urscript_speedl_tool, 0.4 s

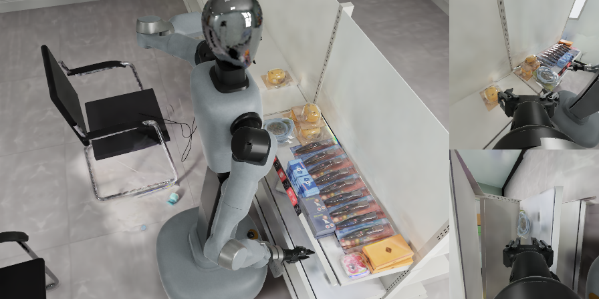R 371 1617 781, 82 51 25, -49 86 -13, 36. L 128 1220 1550, 66 67 -34, -46 1 -89, 102. Camera 1432, 0 76 65, 100 0 0

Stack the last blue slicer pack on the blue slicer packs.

speedl(in_tool([0.023, 0.020, 0.112, -0.06, -0.02, 0.00]), a=5) # right
rq_move(166) # right
speedl(in_tool([0.000, 0.000, 0.000, 0.00, 0.00, 0.00]), a=5) # left
rq_move(0) # left
